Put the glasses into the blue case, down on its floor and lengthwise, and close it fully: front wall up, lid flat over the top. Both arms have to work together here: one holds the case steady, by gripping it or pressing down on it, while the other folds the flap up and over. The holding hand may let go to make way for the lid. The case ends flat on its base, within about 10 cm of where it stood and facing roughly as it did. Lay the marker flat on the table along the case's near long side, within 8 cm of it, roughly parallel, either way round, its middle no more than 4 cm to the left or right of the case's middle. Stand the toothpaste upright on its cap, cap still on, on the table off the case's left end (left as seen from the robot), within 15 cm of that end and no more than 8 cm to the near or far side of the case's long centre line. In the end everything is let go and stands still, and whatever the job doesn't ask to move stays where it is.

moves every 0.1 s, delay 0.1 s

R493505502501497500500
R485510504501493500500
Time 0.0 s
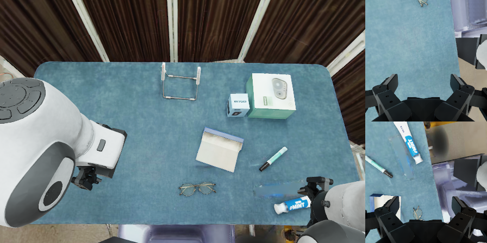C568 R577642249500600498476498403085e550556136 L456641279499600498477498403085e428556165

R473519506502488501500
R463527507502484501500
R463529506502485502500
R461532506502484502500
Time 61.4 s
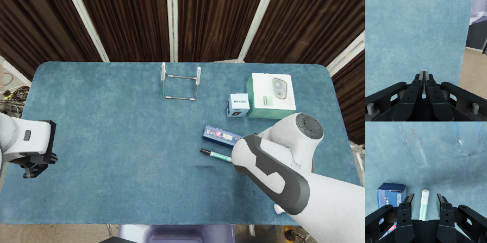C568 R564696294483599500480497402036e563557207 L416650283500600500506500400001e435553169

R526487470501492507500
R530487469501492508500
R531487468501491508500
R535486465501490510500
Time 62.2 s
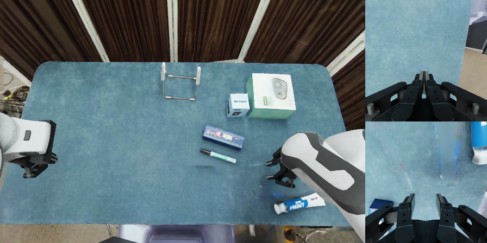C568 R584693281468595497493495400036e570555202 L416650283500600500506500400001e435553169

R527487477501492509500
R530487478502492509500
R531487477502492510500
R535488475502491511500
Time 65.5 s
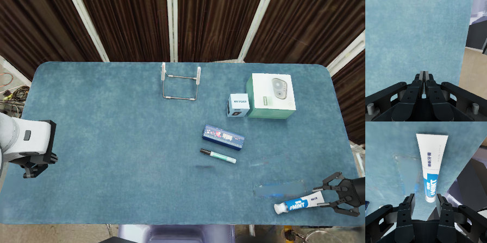C568 R621693260440579489518500402036e590564207 L416650283500600500506500400001e435553169

R503500494
R500499497
hold
R498499500
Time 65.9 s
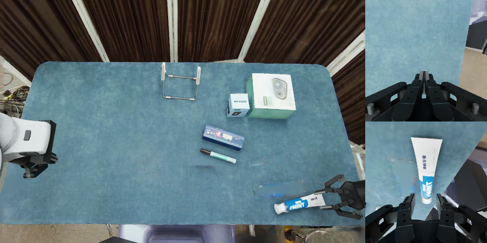C568 R622693258440579488519500402036e591564207 L416650283500600500506500400001e435553169

R498499500
R498499500
R499499499
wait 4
R494505498500499500540
R489513497500499500540
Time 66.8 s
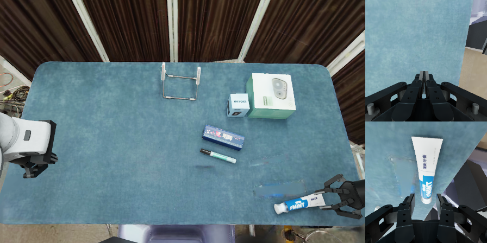C568 R622693258440579488520500402036e591564207 L416650283500600500506500400001e435553169

R485520496500499500537
R482525494500500500524
R482526493500500500511
R482523494
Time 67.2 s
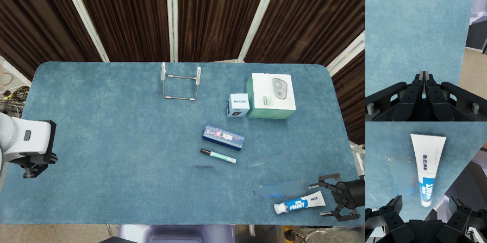C568 R619698257440579486522499402076e592565208 L416650283500600500506500400001e435553169

R483521496
R483518497502502499500
R486512499503502499500
R486511499503503499500
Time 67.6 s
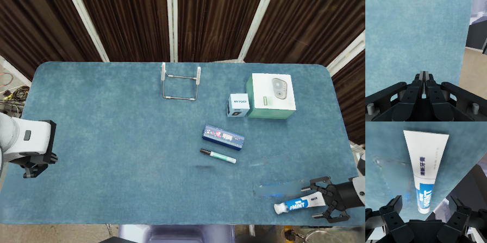C568 R615704256440578484523498403076e593567210 L416650283500600500506500400001e435553169

R487510500503503499500
R487510501503503500500
R488509502503503500500
R488509502503503500500
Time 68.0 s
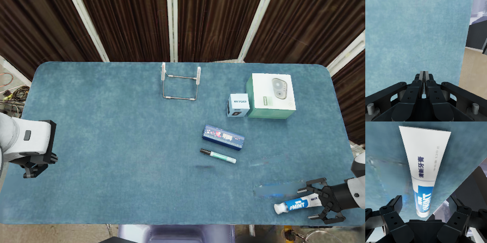C568 R614706255440579484524498403076e593567210 L416650283500600500506500400001e435553169

R488509502502504500500
R487510502502504500500
R487510502502504499500
R488508502503503499500
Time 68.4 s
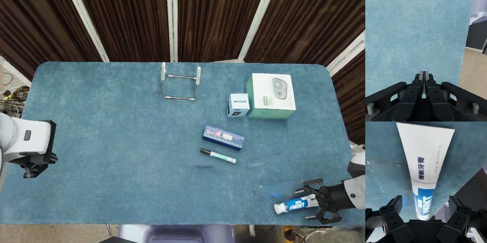C568 R612708255440578484524498403076e593568211 L416650283500600500506500400001e435553169

R490505502503503499500
R491503502502503500500
R492502502502504500500
R492502503502504500500
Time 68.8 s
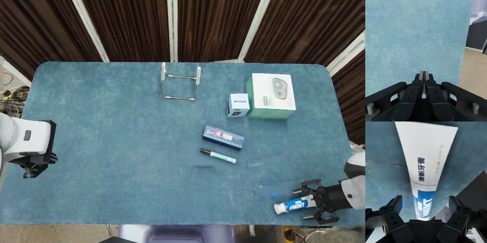C568 R611710254440579484524498403076e593568212 L416650283500600500506500400001e435553169

R492502503502503500500
R493502502502503500500
R493502502502503500500
R493502502502503500500
R493502502502503500500
R493501502502503499500
R494502502502503499500
R495500500
R497499500
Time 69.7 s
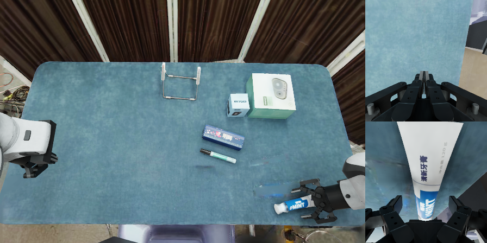C568 R610711255440578486522499402076e593568212 L416650283500600500506500400001e435553169

R498498499
R499498499
R499498499
R499498499
R499498499
R499498499
R499498499
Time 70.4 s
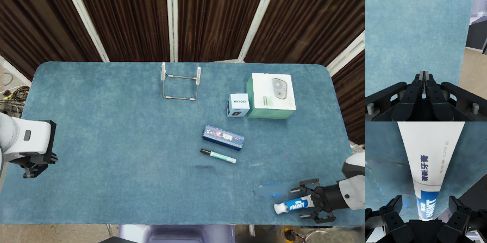C568 R610711255440579486521500402076e593568212 L416650283500600500506500400001e435553169

R499497499
R499496499
R499496500
R499496500
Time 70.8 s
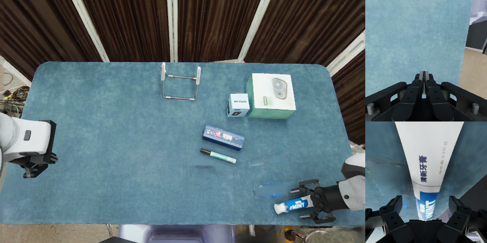C568 R610711255440579487521500402076e592568212 L416650283500600500506500400001e435553169

R499496500
R499496499
R499496499
R499496499
R499496499
R500496500
R500496500
R500497500
R500498500
hold
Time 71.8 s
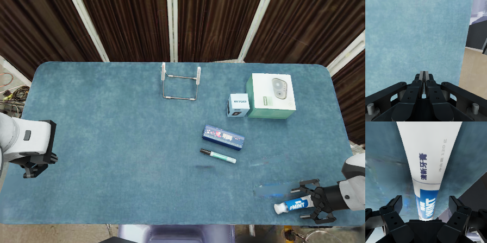C568 R610710255440579487521500402076e592567212 L416650283500600500506500400001e435553169

hold
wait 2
R499499500500500500460
R499500500500500500460
R500500500500500500460
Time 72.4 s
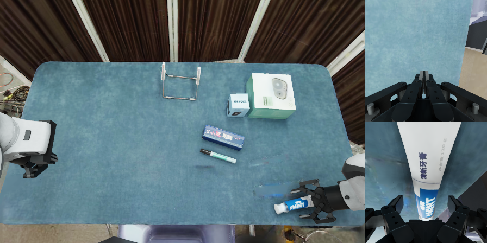C568 R609710255440579487521500402073e592567211 L416650283500600500506500400001e435553169

R500500500500500500460
R500500500500500500460
R500500500500500500463
R500500500500500500463
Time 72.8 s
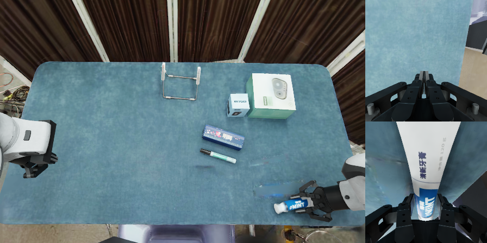C568 R609710255440579487521500402037e592567211 L416650283500600500506500400001e435553169

R500500500500500500463
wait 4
R500489500
R500478500
R499457501
R497438501500500499490
R483434510501499493490
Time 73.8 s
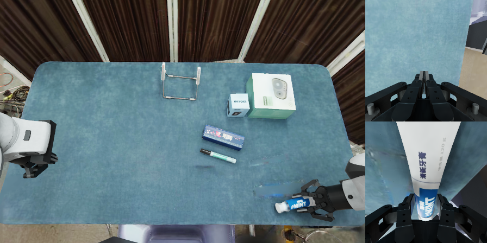C568 R609705256440579489521502402037e589564209 L416650283500600500506500400001e435553169

R470436518502498486490
R459455521503497482490
R455473521503496480490
R458488518502496480490
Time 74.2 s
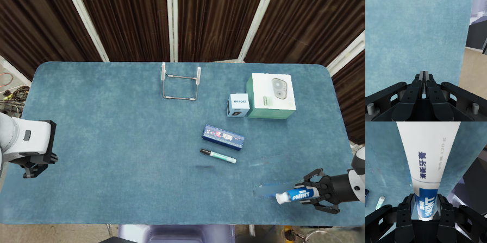C568 R602688264448585494522506403037e578555198 L416650283500600500506500400001e435553169

R463496517502496480490
R467498519502497481490
R470497521503497481490
R470495523504497481490
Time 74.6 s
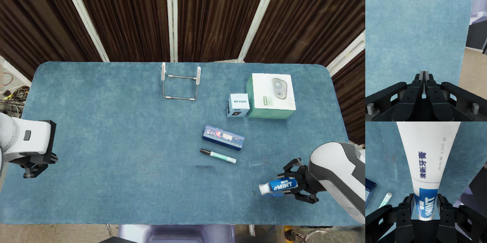C568 R588686271464593497527507404037e568551192 L416650283500600500506500400001e435553169

R469493524504497481490
R469492525504498481490
R468491526505498481490
R467492528506498481490
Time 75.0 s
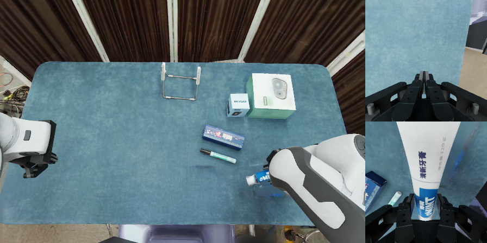C568 R578686279481598501531507405037e563550190 L416650283500600500506500400001e435553169

R467492528506498482490
R467492528506498482490
R466493529506498482490
R467493531507498482490
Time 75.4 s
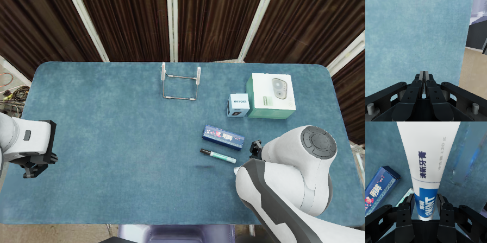C568 R567684287499600507535507407037e560550190 L416650283500600500506500400001e435553169

R466494534507498483490
R465494538507498483490
R465496542507498484490
R464498544506499484490
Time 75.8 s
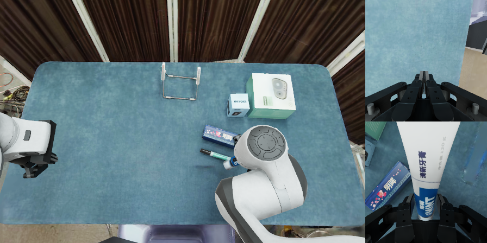C568 R556681292517597515540507409037e557551191 L416650283500600500506500400001e435553169

R464500545506499483490
R465501546506499483490
R464501547506499483490
R463500548507499482490
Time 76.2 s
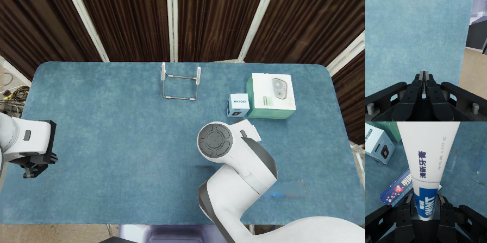C568 R546679299530593521543506410037e555552196 L416650283500600500506500400001e435553169

R464499548507499482490
R463499549508499482490
R463498550509499482490
R464498550510499483490
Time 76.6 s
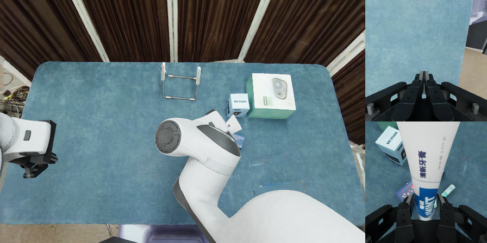C568 R535678307544586526547502412037e551556205 L416650283500600500506500400001e435553169

R463499550510499483490
R462500550510499482490
R462501550510499482490
R467511547510500485490
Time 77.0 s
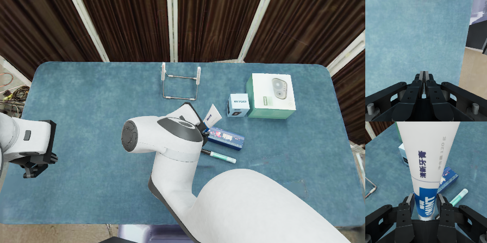C568 R523677317558574534551499414037e543563215 L416650283500600500506500400001e435553169

R474519542509501488490
R482523538508501490490
R489522534508501491490
R493516531508502493490
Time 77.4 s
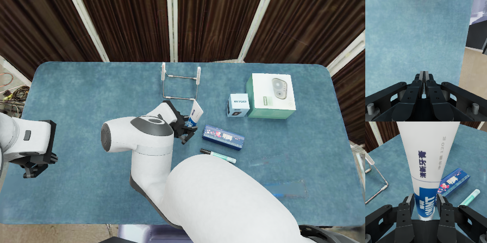C568 R514682323565566538553496415037e536571223 L416650283500600500506500400001e435553169

R496512526507502495490
R498508523507502497490
R500507521507501497490
R501506519507501497490
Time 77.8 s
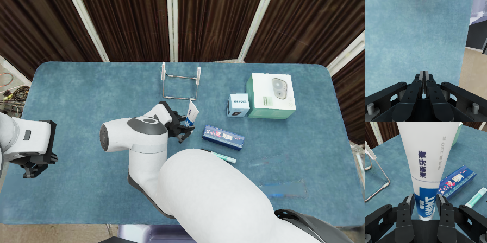C568 R513687325567564538553495415037e533576227 L416650283500600500506500400001e435553169

R501507518507501498490
R500509518506502498490
R499508518506501498490
R499506519506501498490
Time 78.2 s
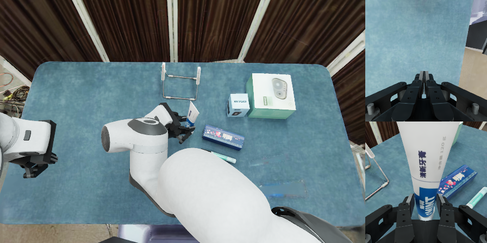C568 R513689325568563538553495415037e533577228 L416650283500600500506500400001e435553169

R499503519507501498490
R499501519507501498490
R499500519507501498490
R499500518506501499490
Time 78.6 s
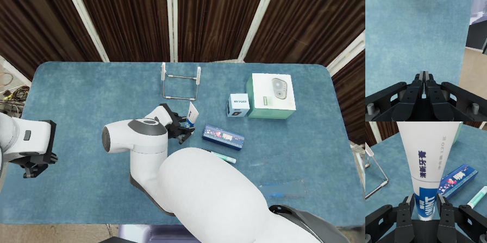C568 R513690326568563538552495415037e532578228 L416650283500600500506500400001e435553169

R499500518506501499490
R500500518506501499490
R500501518506501498490
R500501518506501498490
R500501518506501498490
R499501518506501499490
R499500518506501499490
R499501515505501499490
R500500513505501499490
R500499512505501499490
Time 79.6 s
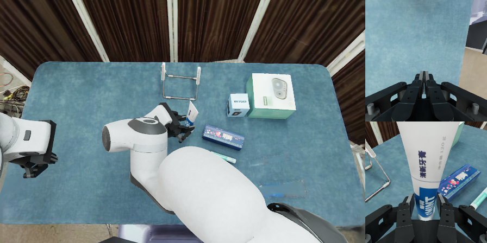C568 R513690327568562539552496415037e532579229 L416650283500600500506500400001e435553169

R500499512504501499490
R500498512504501498490
R500498512504501498490
R500498512504501498490
R500499512504501499490
R500499512504501499490
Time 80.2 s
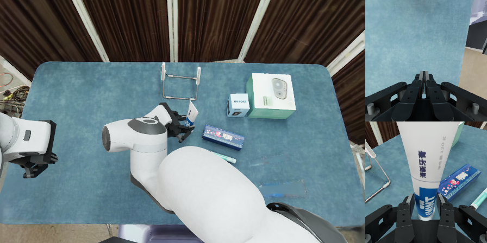C568 R513690327568562539552497415037e532579229 L416650283500600500506500400001e435553169

R500500510503501499490
R500500508503501499490
R500499507503501499490
R500499507503500499490
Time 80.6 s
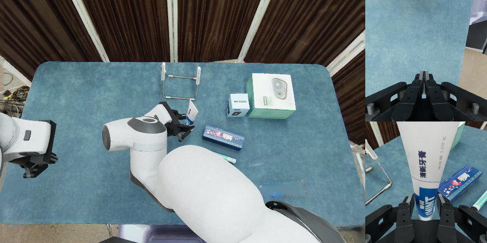C568 R513690328568561540552497415037e532580230 L416650283500600500506500400001e435553169

R500498507503500499490
R500499506
R500499506
R500499506
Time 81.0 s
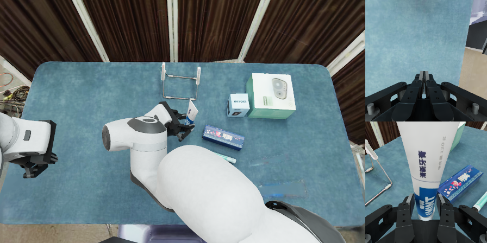C568 R513690329568561540552497415037e532580230 L416650283500600500506500400001e435553169

R500499506
R500499506
R500499506
R500499505
R500500504
R499500502
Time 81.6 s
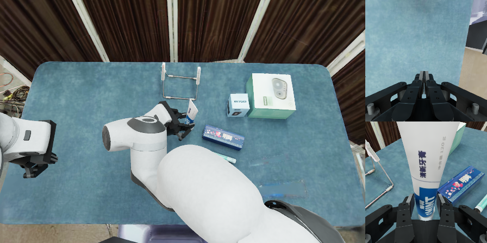C568 R513690330569560541552499415037e532580230 L416650283500600500506500400001e435553169

hold
hold
hold
hold
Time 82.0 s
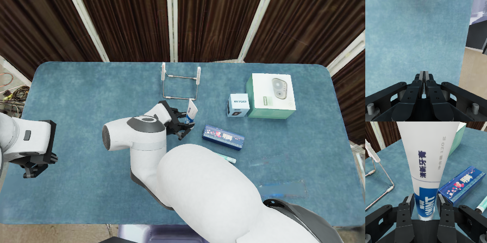C568 R513690330569560541552499415037e531581231 L416650283500600500506500400001e435553169

hold
R500506499
R500511500
R500512500
R500514500
R500513501
R499511502
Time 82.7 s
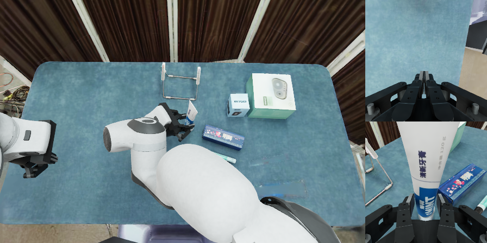C568 R513693330569559541552499414037e531583231 L416650283500600500506500400001e435553169

R499508502
R499508502
R499508502
R499508502
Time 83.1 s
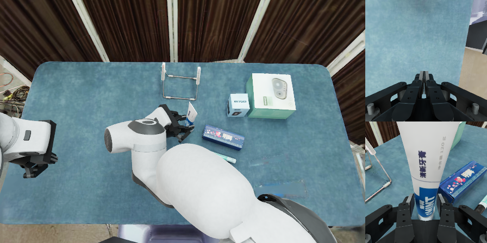C568 R513696330569559541552498414037e530584232 L416650283500600500506500400001e435553169

R499506502
R500506502
R500506502
R500506502
R500506501
R500506501
R500506501
R500506501
R500506501
R500506501
R500506501
R500506501
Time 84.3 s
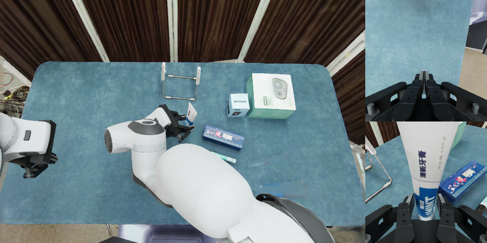C568 R513696330570559541552499414037e530585232 L416650283500600500506500400001e435553169

R499506500
R499506500
R499506500
R499506500499500501540
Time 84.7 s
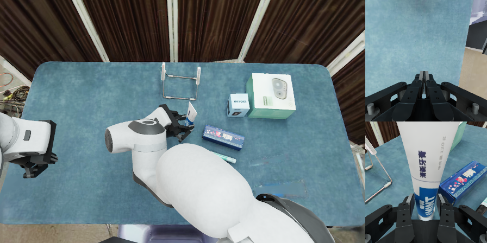C568 R513696330569559541552499414037e530585233 L416650283500600500506500400001e435553169

R499506500499500501540
R499506500499500501540
R500503499499501500533
R500497499499501500519
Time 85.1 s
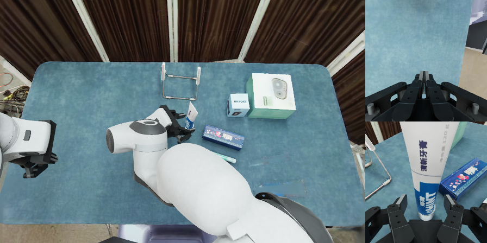C568 R513699330569560541552499415067e530586233 L416650283500600500506500400001e435553169

R499493500500500500507
R499491499
R500492498
R500492498
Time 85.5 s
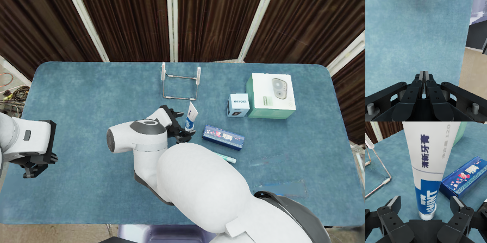C568 R513699331569560541552499415080e530586234 L416650283500600500506500400001e435553169

R500492498
R500492498
R500492498
R500492498
R494485494
R488479490
R479468484
R472460477
R469455471
